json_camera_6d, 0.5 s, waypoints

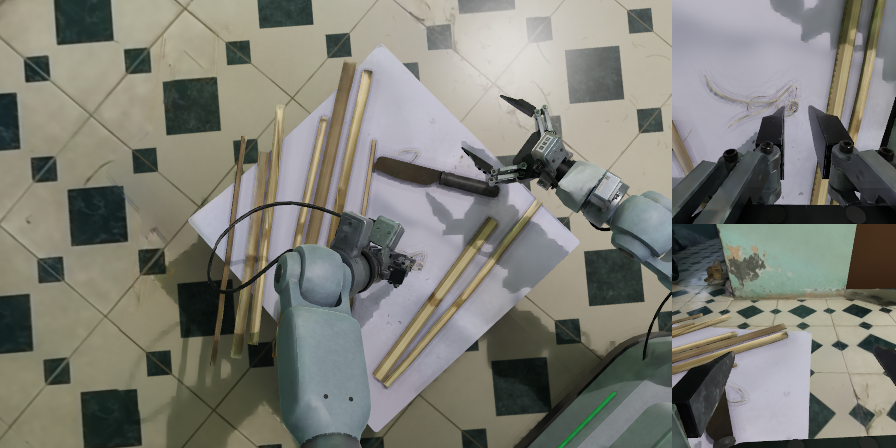R 229 -162 1274, -77 -57 30, 60 -80 2, 101. L 120 60 1348, 51 -5 86, 81 36 -46, 18. Camera 1407, 0 -4 -100
{"right": {"position": [0.229, -0.162, 1.274], "rotation": [-0.226, -0.196, -0.954, 0.598, -0.801, 0.023], "gripper": 0.101}, "left": {"position": [0.120, 0.060, 1.348], "rotation": [0.288, -0.930, -0.227, 0.808, 0.363, -0.464], "gripper": 0.018}}

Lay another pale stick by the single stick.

{"right": {"position": [0.229, -0.162, 1.274], "rotation": [-0.226, -0.196, -0.954, 0.598, -0.801, 0.023], "gripper": 0.101}, "left": {"position": [-0.052, 0.021, 1.363], "rotation": [0.181, -0.937, -0.299, 0.979, 0.200, -0.032], "gripper": 0.018}}
